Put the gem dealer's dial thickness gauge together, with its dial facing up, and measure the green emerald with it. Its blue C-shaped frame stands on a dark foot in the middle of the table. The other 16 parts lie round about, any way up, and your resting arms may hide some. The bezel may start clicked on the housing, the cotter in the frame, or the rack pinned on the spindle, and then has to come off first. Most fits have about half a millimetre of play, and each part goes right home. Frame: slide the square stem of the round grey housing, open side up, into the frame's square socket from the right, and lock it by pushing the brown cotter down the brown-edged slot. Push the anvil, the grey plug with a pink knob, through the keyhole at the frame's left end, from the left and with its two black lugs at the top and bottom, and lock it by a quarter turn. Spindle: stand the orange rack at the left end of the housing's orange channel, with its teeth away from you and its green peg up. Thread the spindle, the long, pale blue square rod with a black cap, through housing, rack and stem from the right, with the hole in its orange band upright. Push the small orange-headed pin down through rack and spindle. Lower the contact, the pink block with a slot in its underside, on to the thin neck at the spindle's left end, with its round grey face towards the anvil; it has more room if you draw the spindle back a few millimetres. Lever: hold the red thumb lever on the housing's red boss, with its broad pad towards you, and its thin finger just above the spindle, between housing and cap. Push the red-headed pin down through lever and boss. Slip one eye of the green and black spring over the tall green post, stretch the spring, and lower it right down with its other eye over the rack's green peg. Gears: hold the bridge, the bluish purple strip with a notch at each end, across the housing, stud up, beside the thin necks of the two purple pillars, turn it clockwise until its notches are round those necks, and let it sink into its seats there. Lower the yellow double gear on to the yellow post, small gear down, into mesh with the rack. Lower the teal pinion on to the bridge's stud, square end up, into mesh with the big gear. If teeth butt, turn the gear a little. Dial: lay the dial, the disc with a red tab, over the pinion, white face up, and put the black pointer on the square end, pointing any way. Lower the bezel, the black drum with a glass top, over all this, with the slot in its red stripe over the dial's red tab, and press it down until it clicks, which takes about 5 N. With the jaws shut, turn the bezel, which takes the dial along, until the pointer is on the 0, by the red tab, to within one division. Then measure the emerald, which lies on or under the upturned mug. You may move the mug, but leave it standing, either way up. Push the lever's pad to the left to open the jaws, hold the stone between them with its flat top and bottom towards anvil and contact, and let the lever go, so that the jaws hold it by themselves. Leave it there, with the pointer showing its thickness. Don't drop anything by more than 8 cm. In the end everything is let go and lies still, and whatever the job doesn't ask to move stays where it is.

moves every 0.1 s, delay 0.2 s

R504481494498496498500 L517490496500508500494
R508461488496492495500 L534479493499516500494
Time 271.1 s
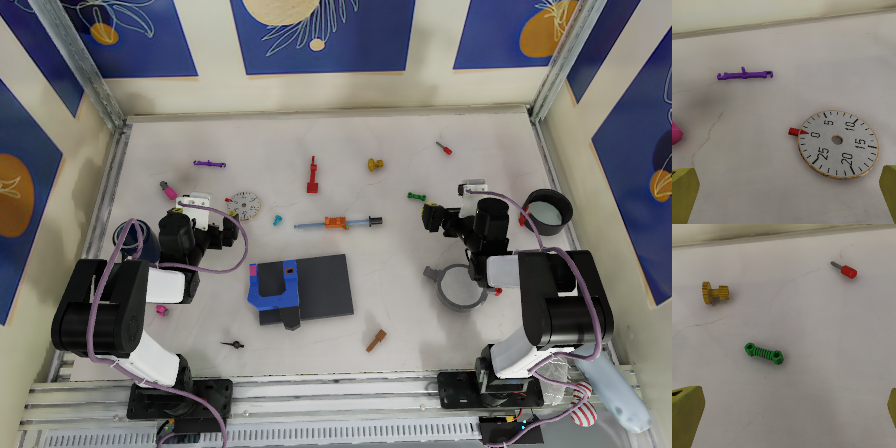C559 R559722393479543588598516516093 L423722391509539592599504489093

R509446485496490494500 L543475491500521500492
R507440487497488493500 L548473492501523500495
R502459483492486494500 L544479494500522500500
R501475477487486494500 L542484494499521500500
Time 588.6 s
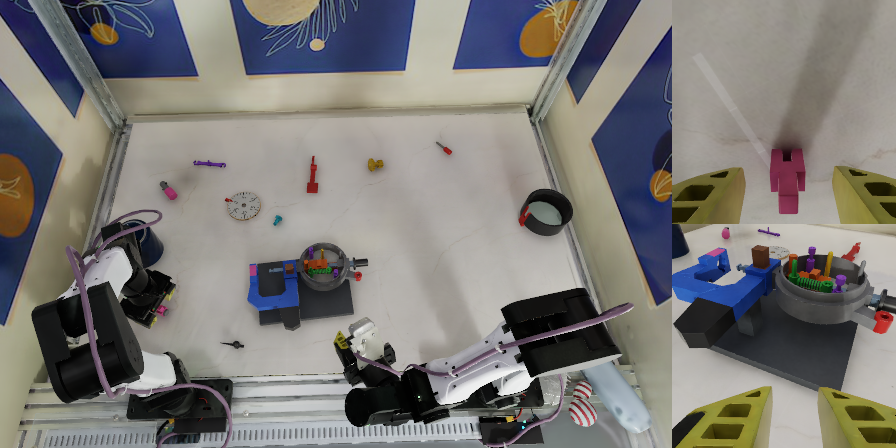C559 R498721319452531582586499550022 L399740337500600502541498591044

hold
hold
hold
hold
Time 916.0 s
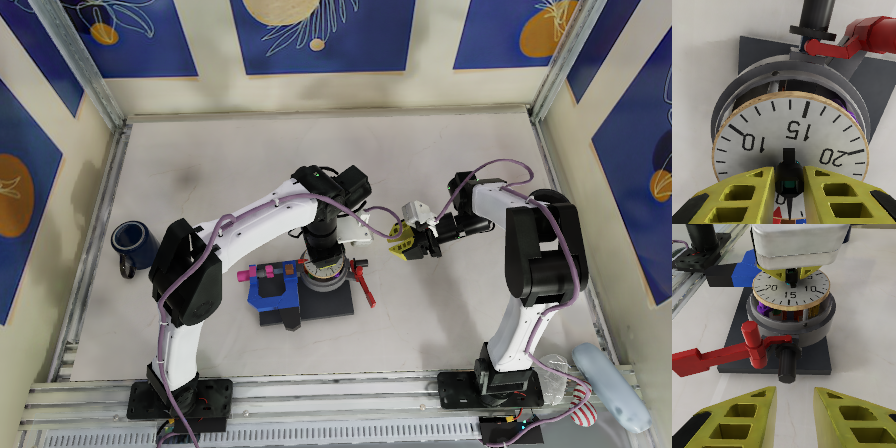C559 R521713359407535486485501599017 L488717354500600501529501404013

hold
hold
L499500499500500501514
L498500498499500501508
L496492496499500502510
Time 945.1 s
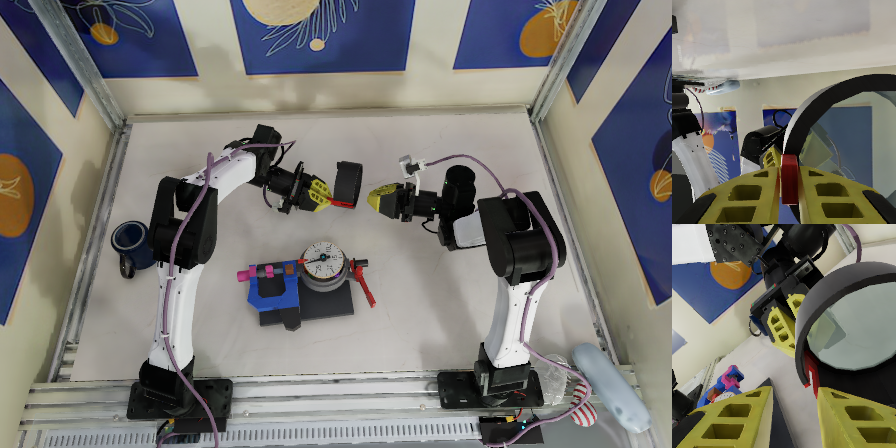C559 R511707387402504519517560578022 L494716390592535480524495597008

R508511469515486490500 L489500491515511523493
R507512470515485490500 L489500488515513524493
R508511470515485491500 L489498488516514523493
R509510467515484491500 L487496487517514523493
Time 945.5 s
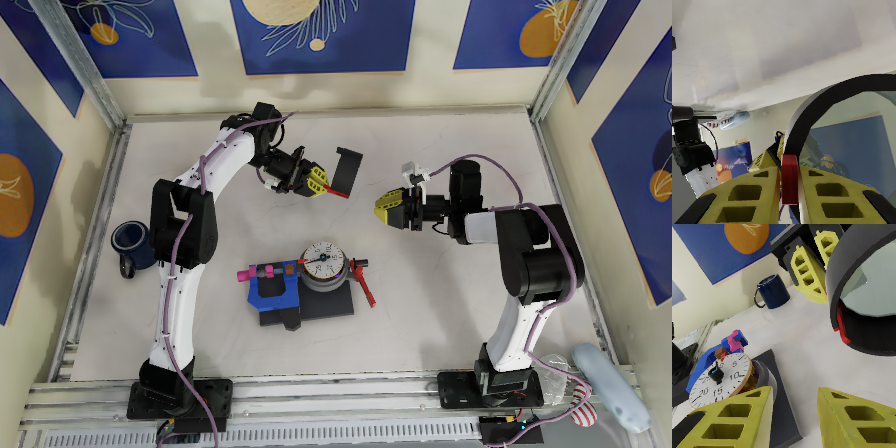C559 R515707378401512508512540591022 L492709394582554483533479592008

R510511462514484491500 L485496486516514523493
R510511460514484491500 L484494485517514523493
R510514461513484491500 L484487485519515522493
R510517462512485490495 L484484483520516522493
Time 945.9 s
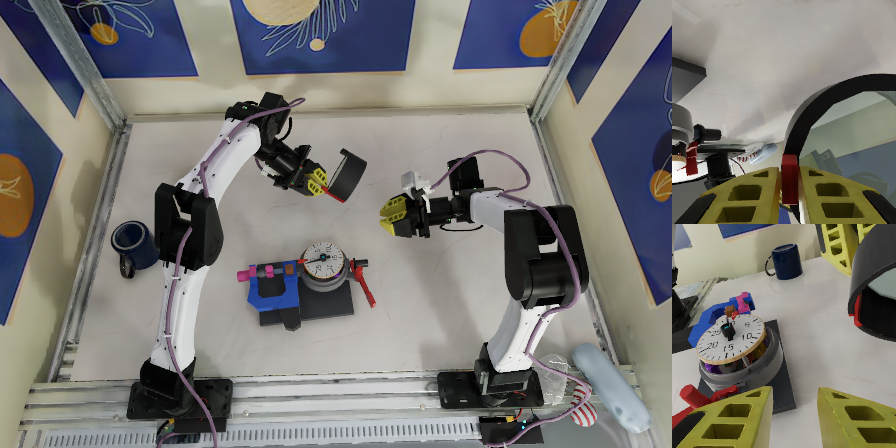C559 R517708373402521499504522598022 L490708392571569484546473585008

R510517464512485490495 L483475483522516521493
R507514474506489492500 L483466482524517520493
R505509483501493495500 L482462481525517519493
R503504490497497497500 L481464478525517519493
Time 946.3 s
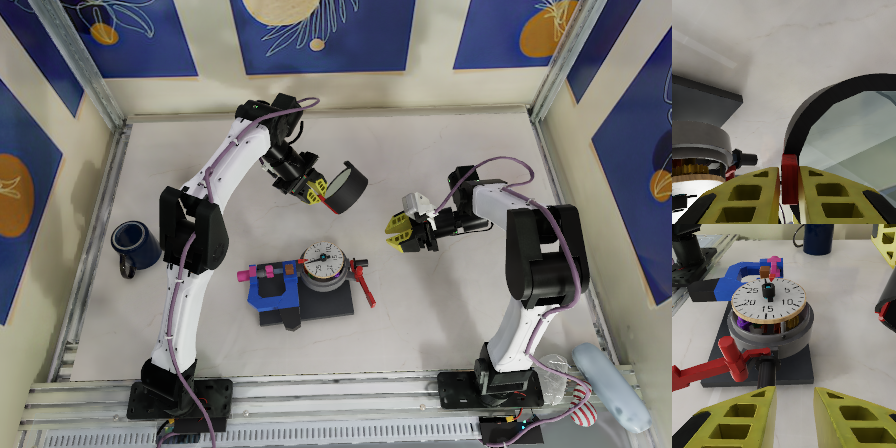C559 R520712363406532490489500599018 L488709387552584485563474573008

R501502494495498498500 L480470476523517520493
R501501495493499499500 L479475475522517521493
R501501496493500499500 L479477477522516522493
R500501497493500500500 L478477476522516522493
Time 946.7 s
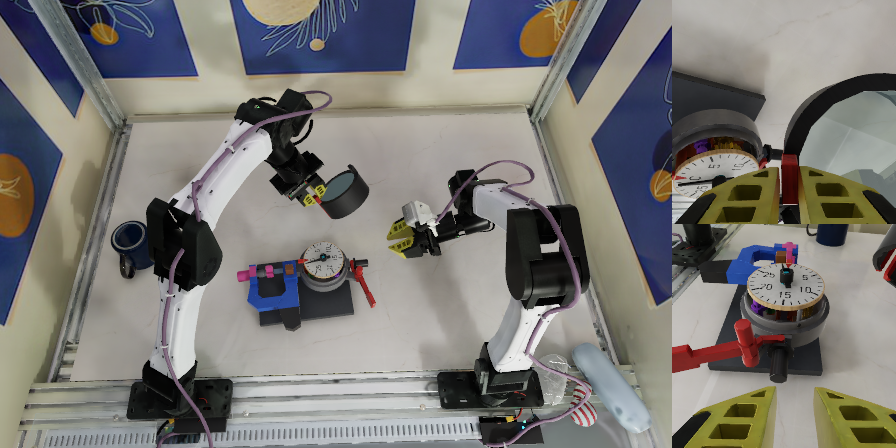C559 R521713360407535487485496599018 L486701380538592496577471556008

R500502498494500500500 L478475476523516521493
R500502499495500500500 L478475476524516521493
R500503500497500500500 L478476477525516520493
R500503500 L478478477525516520493
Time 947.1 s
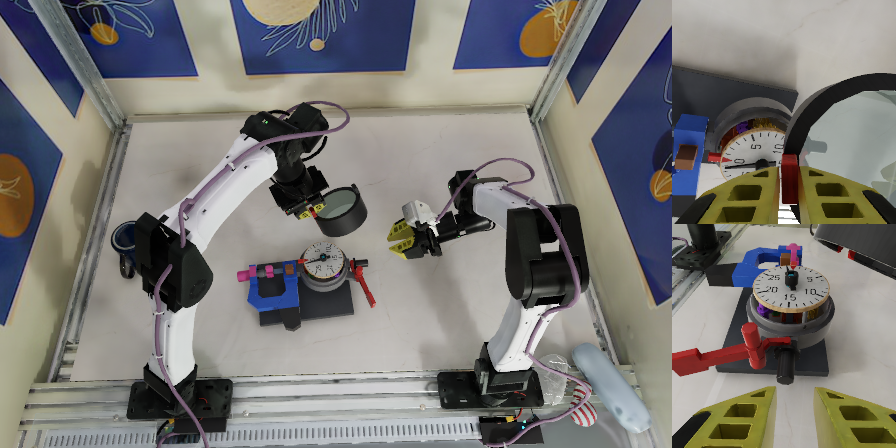C559 R521712359408535486484499599018 L483698370522598504590478539008

L479480479526516520493
L481484483525514519493
L482487488524512516493
L484488495521509513493
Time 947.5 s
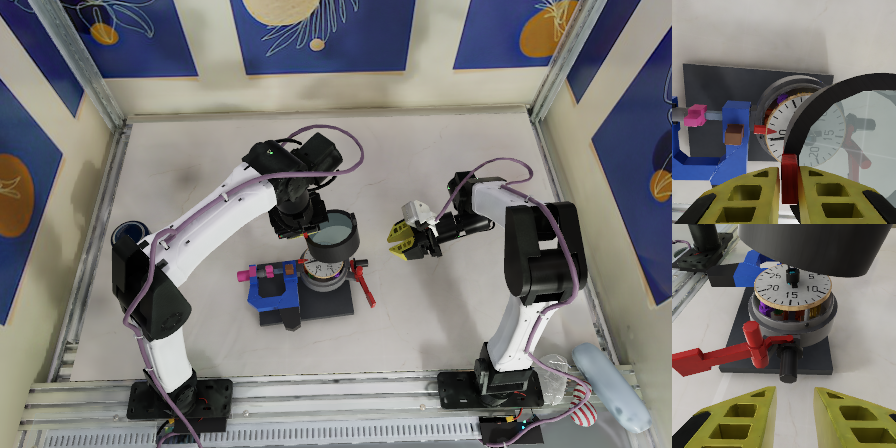C559 R521713359408535485484502599018 L480695357507598516597490520008

L486492504518506509493
L490493510515503506493
L491495512513502504493
L493494512512502503493
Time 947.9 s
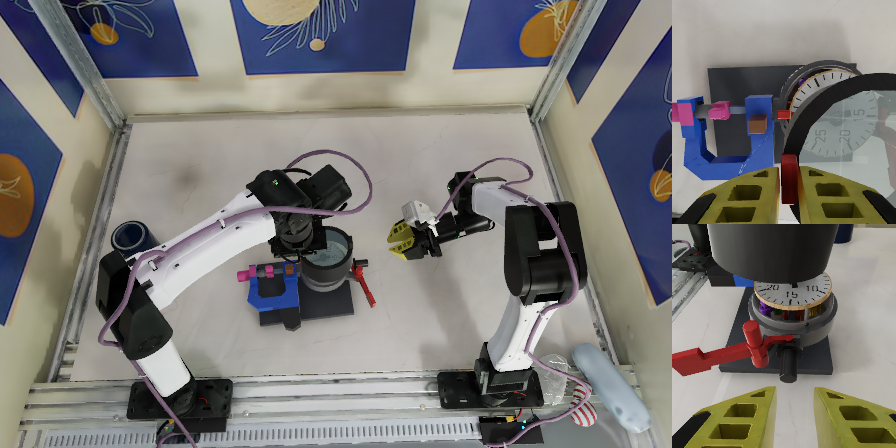C559 R521713359408535485484502599018 L478697351499597525599499510008

L494490511512502502493
L495488510511502501493
L495488510511502501493
L494490509511502502493
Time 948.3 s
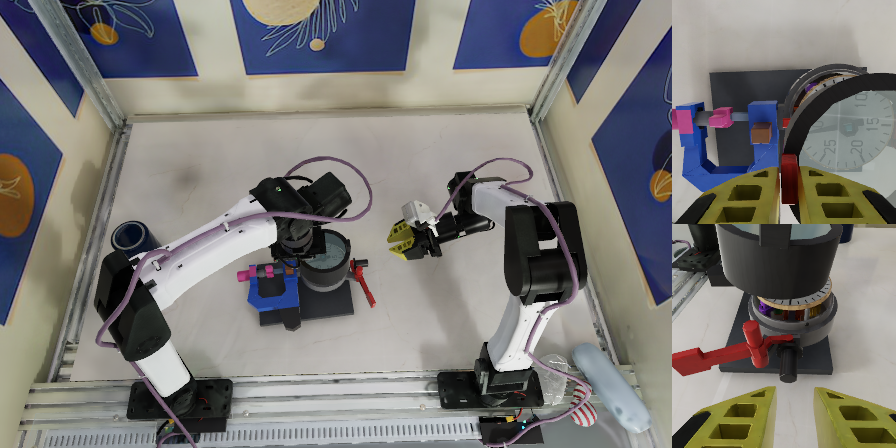C559 R521713359408535485484502599018 L477701352497596527599501510008

L494490509510502502493
L494488509510502502493
L495485509510502502493
L494484509510502502493
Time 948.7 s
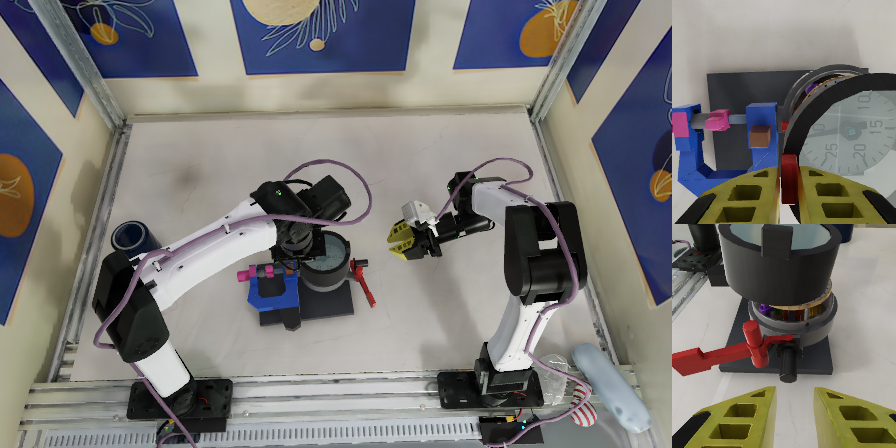C559 R521713359408535485484502599018 L477703352497596527599500510008

L494484508510502502493
L494484508510502502493
L493484508510502502493
L494485508509501502493
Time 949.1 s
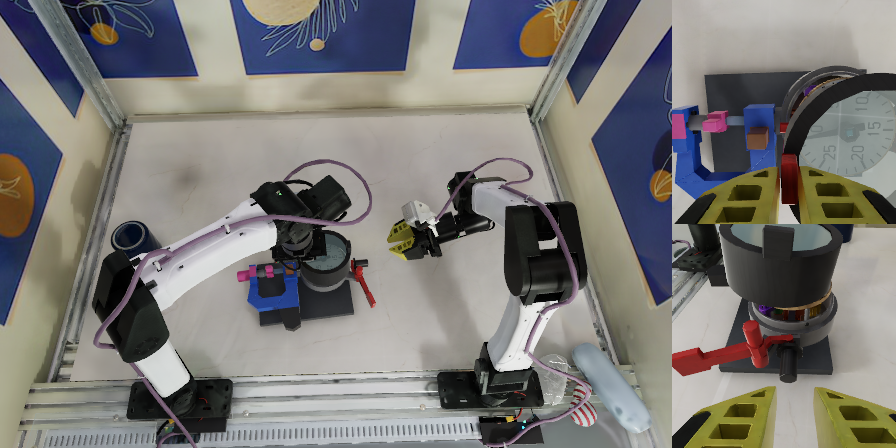C559 R521713359408535485484502599018 L477703352497596528599500510008

L495490507507501503493
L497497505504500503493
L499499503
hold
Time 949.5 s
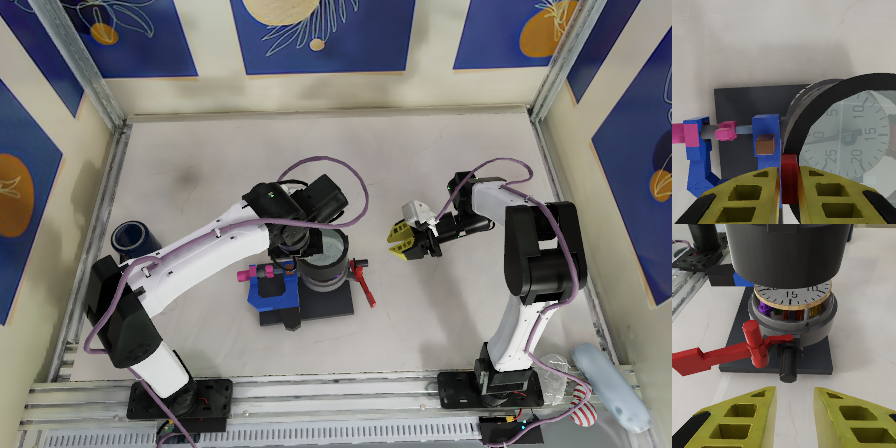C559 R521713359408535485484502599018 L476699353497594535600500509008

hold
hold
hold
hold
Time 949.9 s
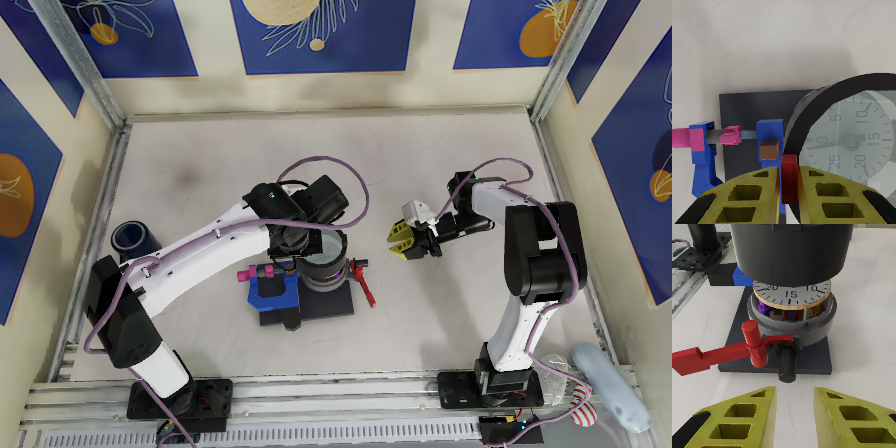C559 R521713359408535485484501599018 L475699354496593537600501509008

L503502501
L505504502
L507506503
L508507504
L507509504500500499493
L506509504
L504511502
L500514500
L499514498
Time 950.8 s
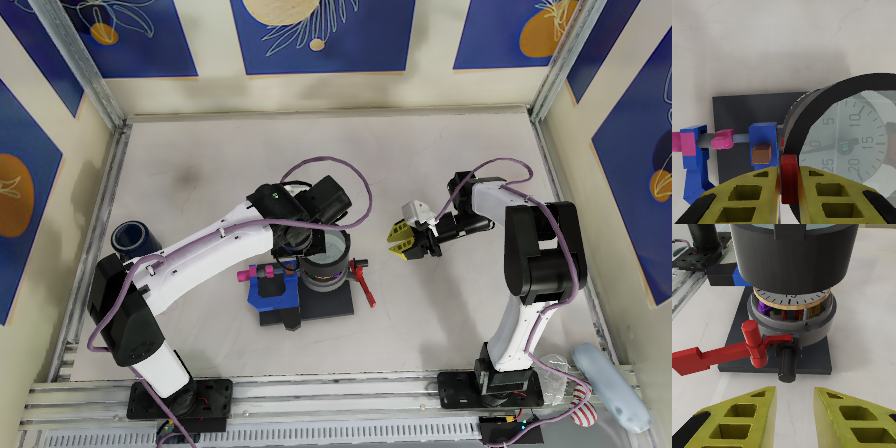C559 R521713359408535485484501599018 L477700355497593537600500508008

L499510499
L500505500
L500505499
L499505499
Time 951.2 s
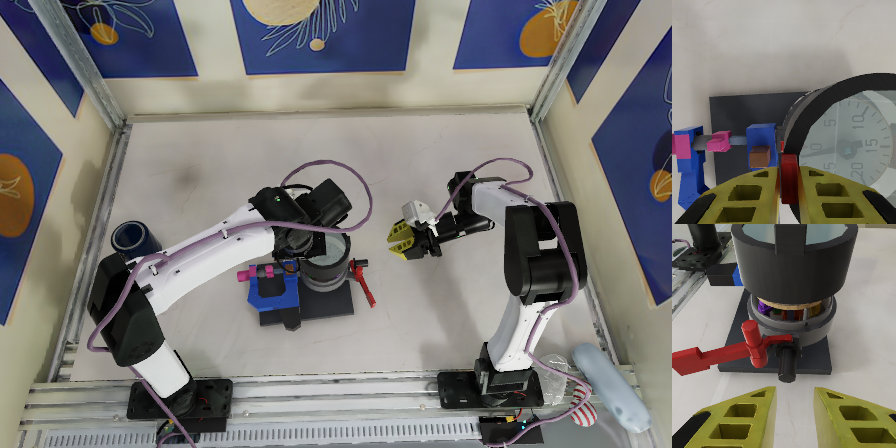C559 R521713359408535485484501599018 L477702355497593537600500508008

L499505499
L499505499
L499503499
L500502499
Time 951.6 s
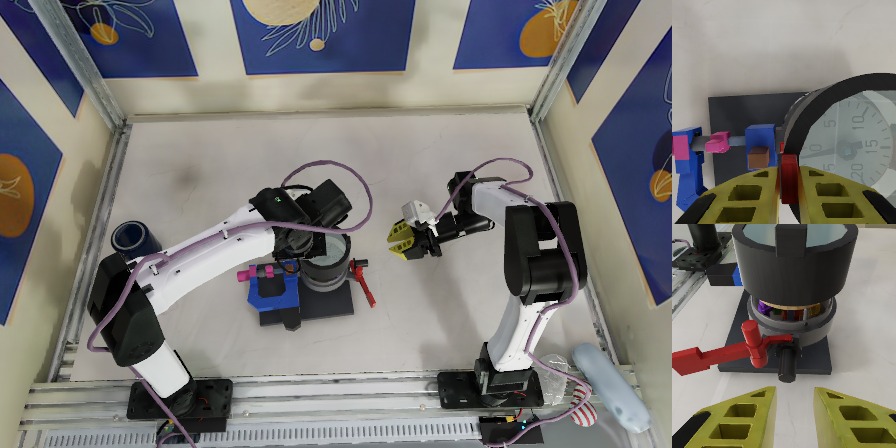C559 R521713359408535485484501599018 L477703355496593537600501508008

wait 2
L500502500
L500503500
L500503499
L500504499
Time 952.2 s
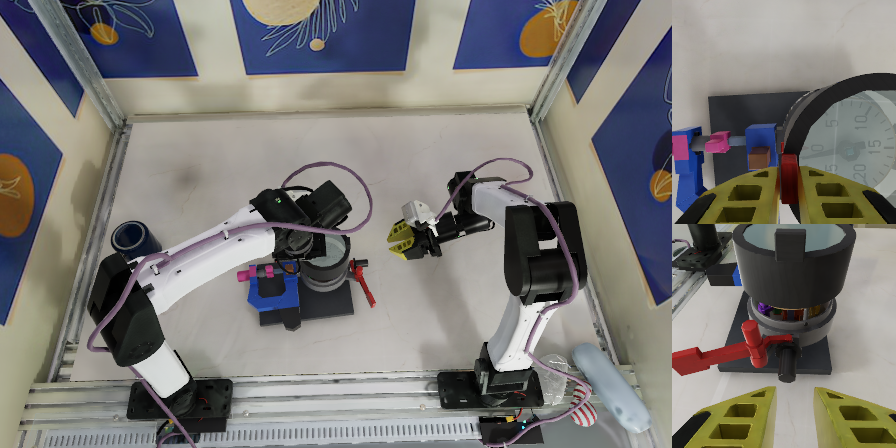C559 R521713359408535485484501599018 L477703355496593537600501508008

L500503499
L500503500
L501503500
L501503500
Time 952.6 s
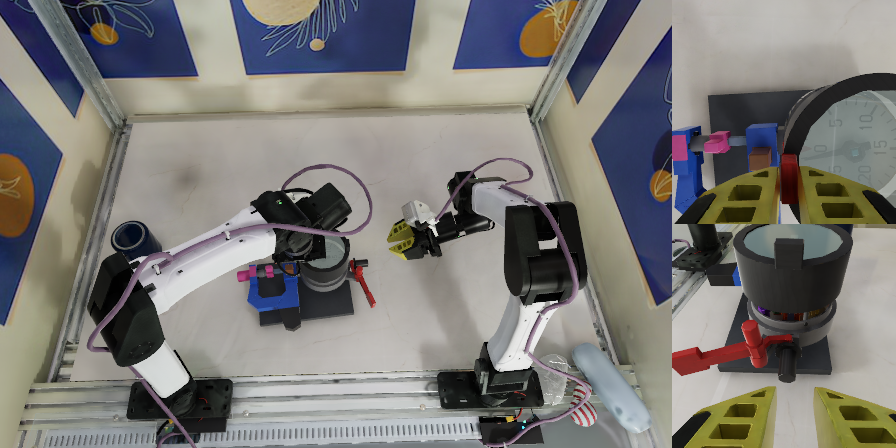C559 R521713359408535485484501599018 L476705354496593537600501508008

L500503500
L500503499
hold
hold
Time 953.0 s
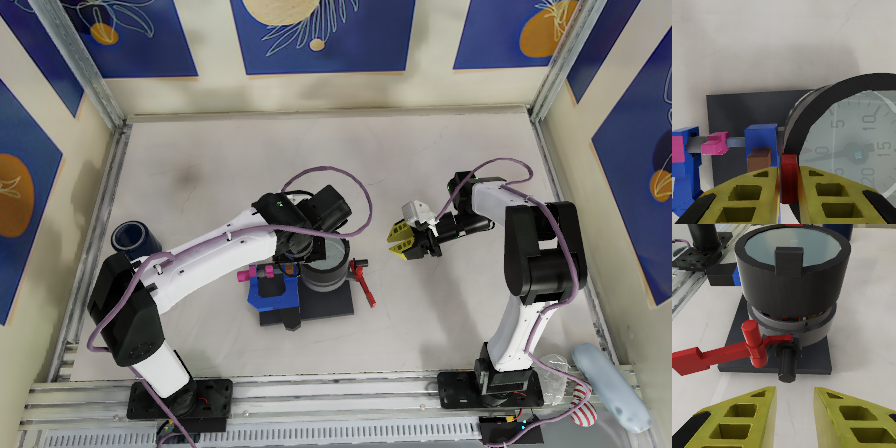C559 R521713359408535485484501599018 L476706354496593537600501508008

L501497500
L500497500
L500497500
L500498500
L500498500
L500498500
L500498500
L500498500
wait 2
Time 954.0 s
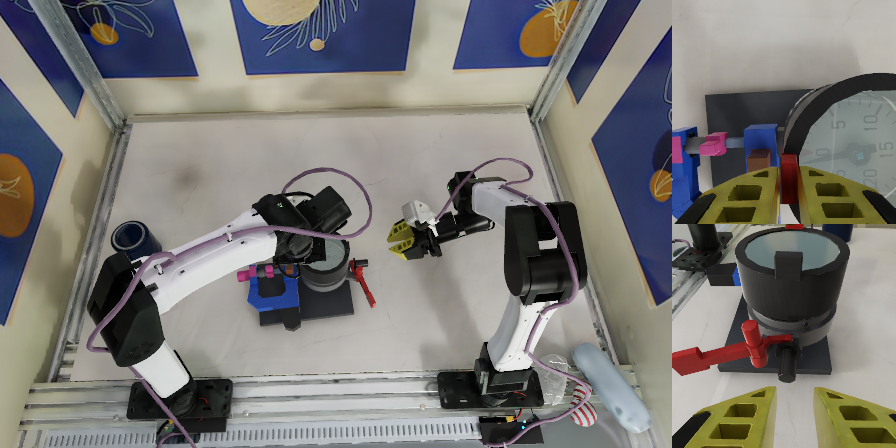C559 R521713359408535485484501599018 L476707354496593537600501508008

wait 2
L501501500
L501502501
L501503501
L500504501
L500506500
L500506500
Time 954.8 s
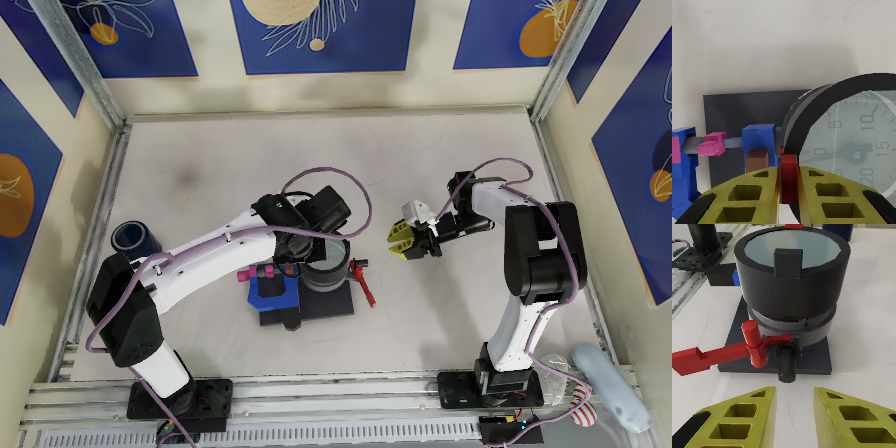C559 R521713359408535485484501599018 L477706354497593537600500508008

L500506500
L500505501
L500506501
L499506500
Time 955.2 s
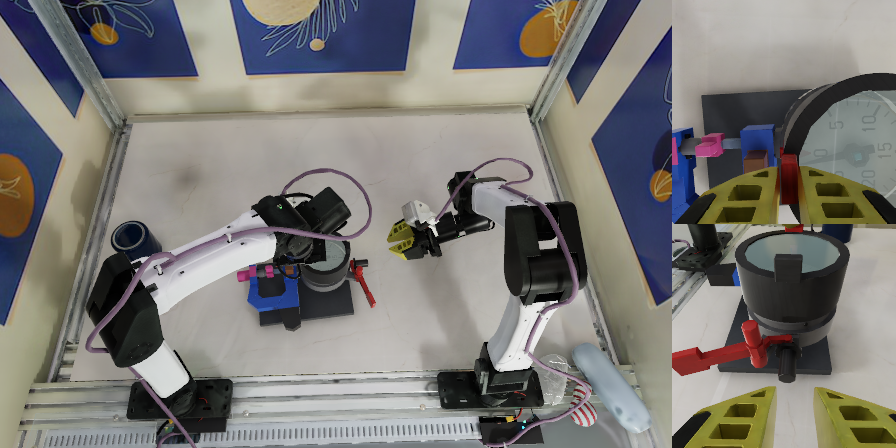C559 R521713359408535485484501599018 L477707354497593537600500508008

L499507500
L499507499
L500505500
L500503500
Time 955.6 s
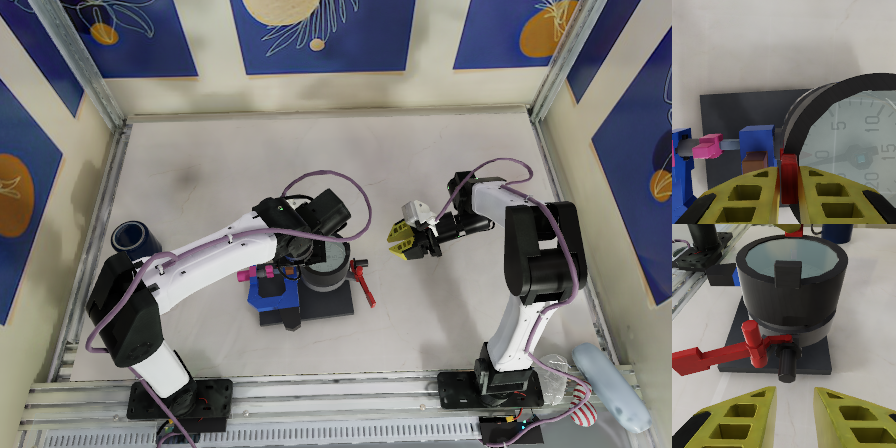C559 R521713359408535485484501599018 L477709354497593537600500508008

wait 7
L500503501
L501504501
L501504501
L501505500
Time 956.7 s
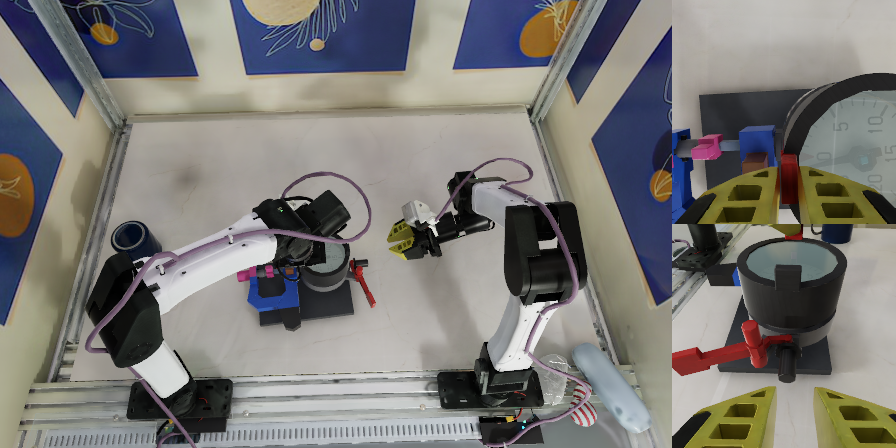C559 R521713359408535485484501599018 L476709354497593537600500508008

L501506500
L501507500
L501508500
L501509500
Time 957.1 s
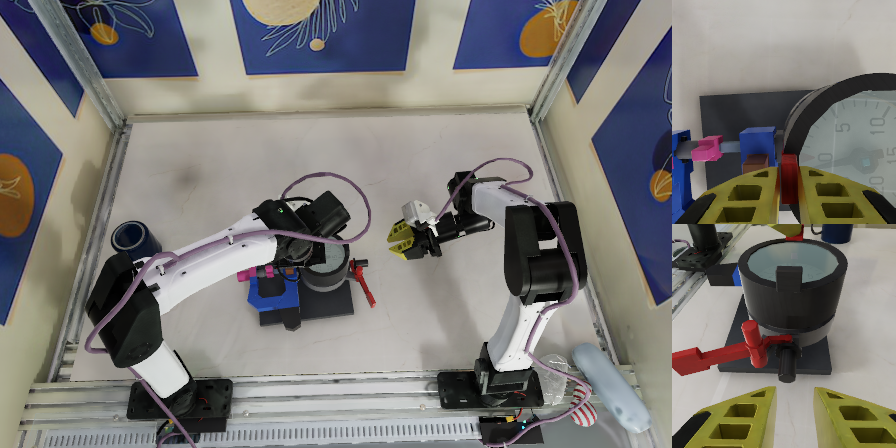C559 R521713359408535485484501599018 L476710354496593537600501508008

L501509500
L501509500
L502507500
L502506500
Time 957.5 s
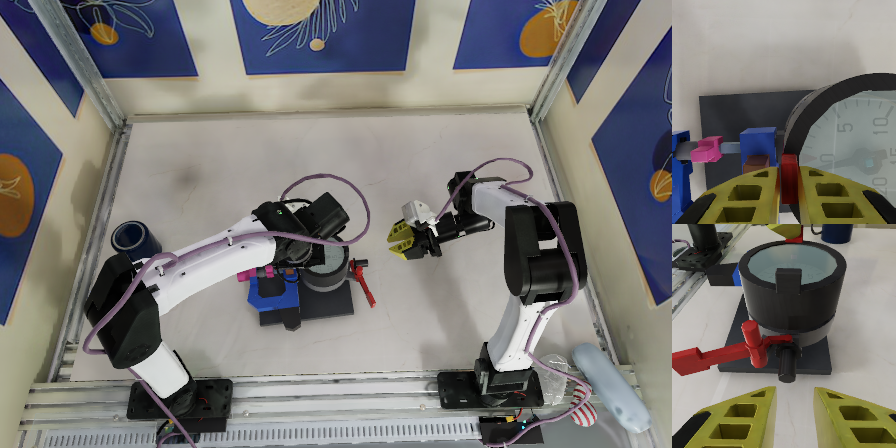C559 R521713359408535485484501599018 L476710354497593538600500508008

L502504500
L502503500
L502503500
L502502500
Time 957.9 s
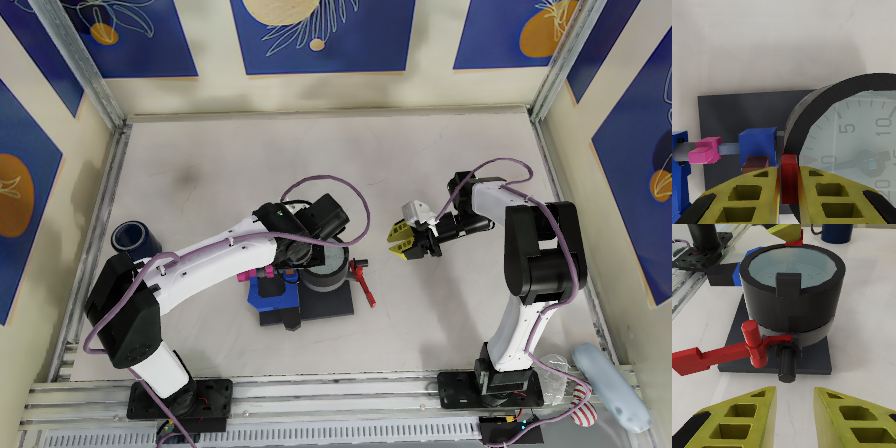C559 R521713359408535485484501599018 L476711354497593538600500508008

L502502500
L502502500
L502502500
L502501500
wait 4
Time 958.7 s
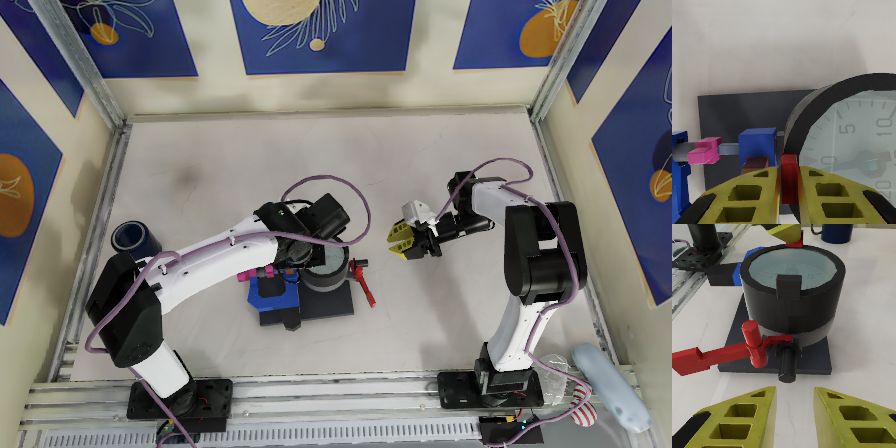C559 R521713359408535485484501599018 L476711354496593537600501508008

hold
L501502500
L501503500
L501503500
L501504500
L501504500
L501504500
L500503500499499501493
L499502499
L499502499499496500493
L499502498499494500493
L499502497499492500493
L499502496499490500493
L498502495499488500493
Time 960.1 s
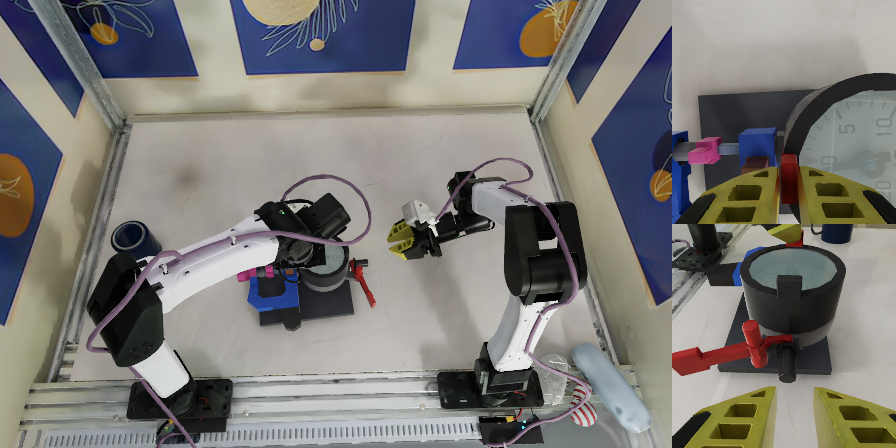C559 R521713359408535485484501599018 L476711354496593537600501509008

L499502494499488500493
L500502494500489500493
L501502494500490499493
L501502495500491499493
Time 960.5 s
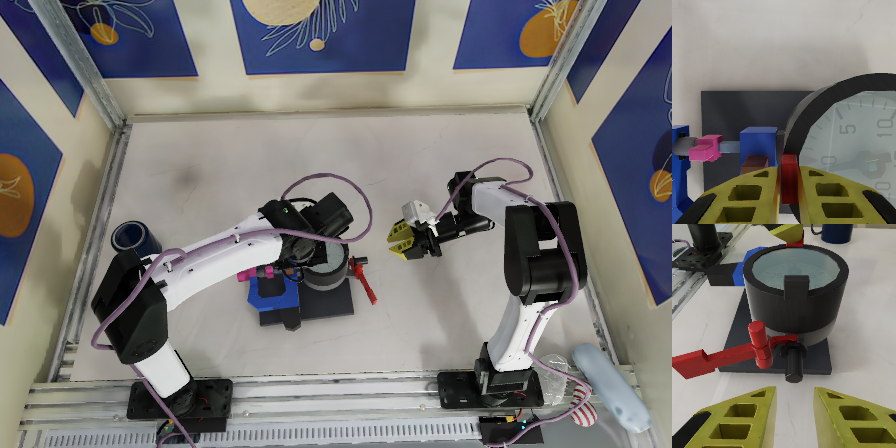C559 R521713359408535485484501599018 L476711354493593537599502514008

L500502495499493499493
L500502496499494499493
L500502496499494499493
L500502496499494499493
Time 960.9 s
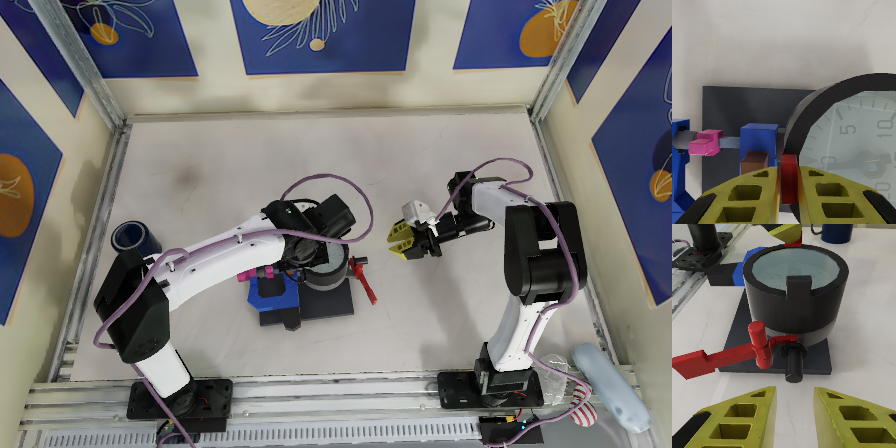C559 R521713359408535485484501599018 L476711354492593537598502518008

L500502496499494499493
L500502496499495499493
L500502496499495499493
L501502496499495499493
L500502496499495499493
L500502496499495499493
L500502496499495499493
L500502496500495499493
L500502495500492499493
L499502494499490499493
L500502494499489499493
L500502493499488499493
L500502494500489499493
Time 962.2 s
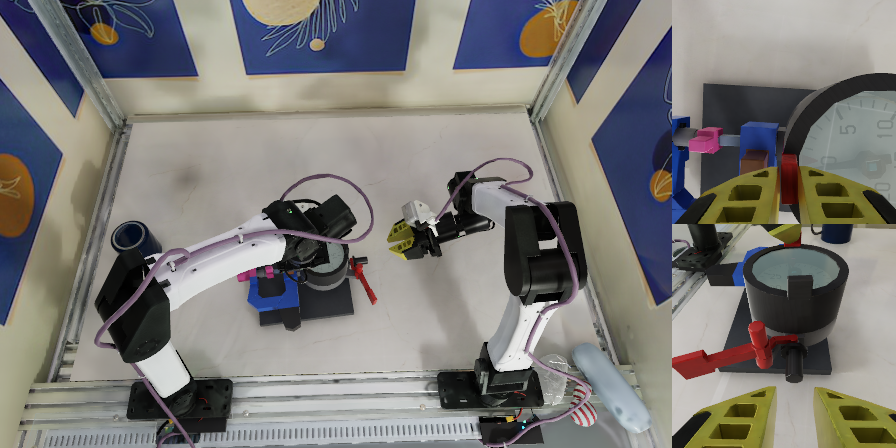C559 R521713359408535485484501599017 L476711354491593536598502520007

L501502494500490499493
L501502495500492499493
L501502495499493499493
L501502496499494499493
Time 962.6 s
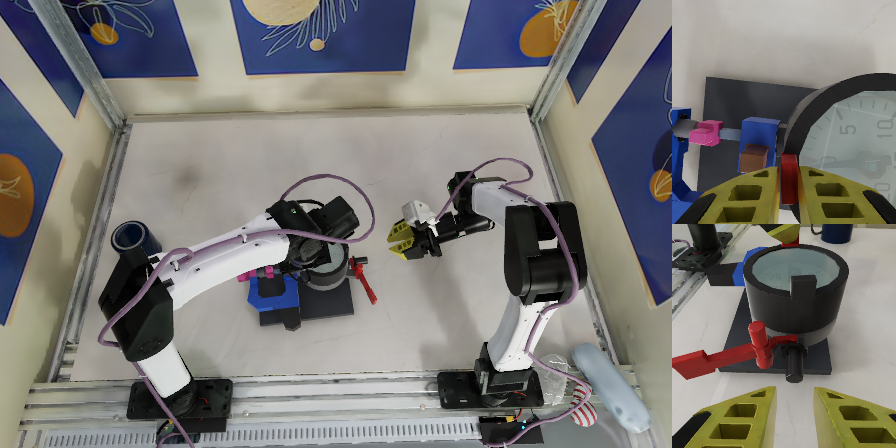C559 R521713359408535485484501599017 L476711353489593536597502525007

L501502496499495499493
L501502496499495499493
L501502496500495499493
L501502496500495499493
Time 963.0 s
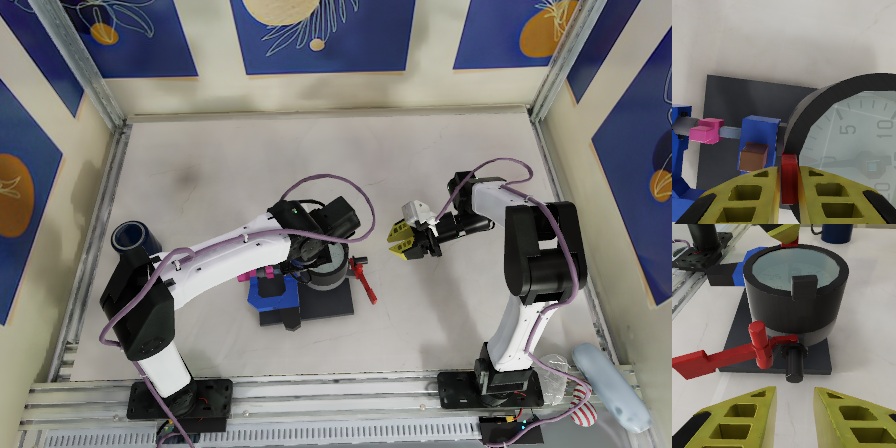C559 R521713359408535485484501599017 L476711353488593536596502526007

L501502496500495499493
L501502496499495499493
L501502496499495499493
L501502496499496499493
L501502496500496499493
L500502496500496499493
L501501498500498500493
L501501500500501500493
L500500500499500500509
hold
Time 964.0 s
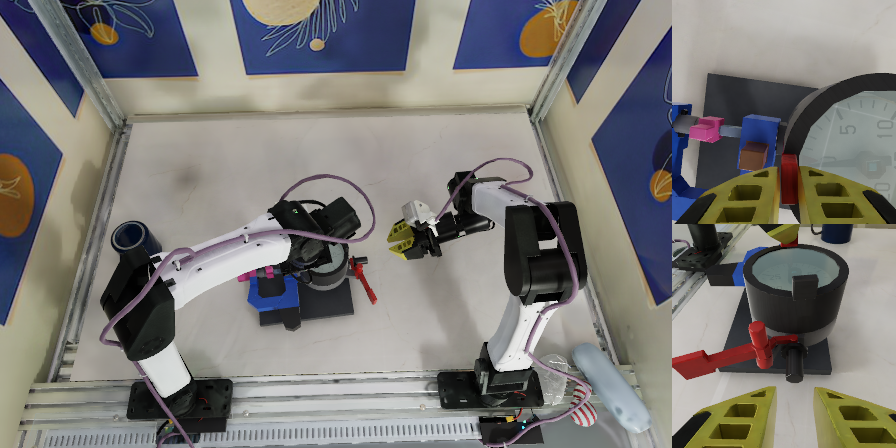C559 R521713359408535485484501599017 L476711353488593536596502527007

L500500500500500500514
hold
L499498501501500500496
L497498501501501501492
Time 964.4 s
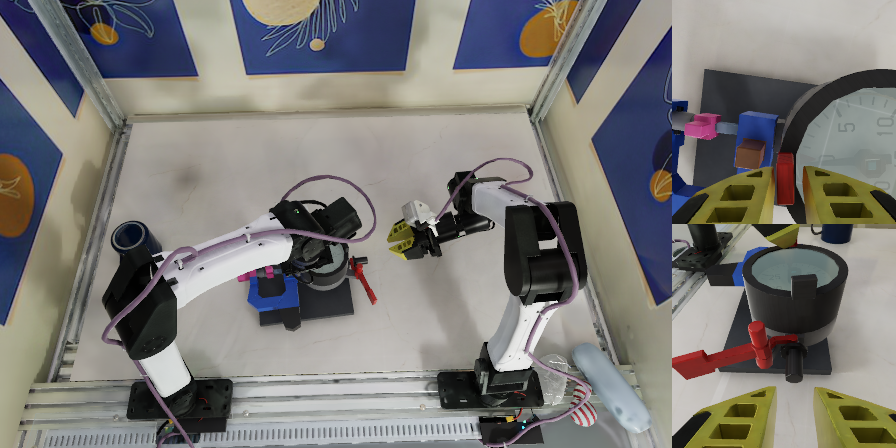C559 R521713359408535485484501599017 L477712352488593534596502527013

L496498500
L498498501
L498498501
L498498501
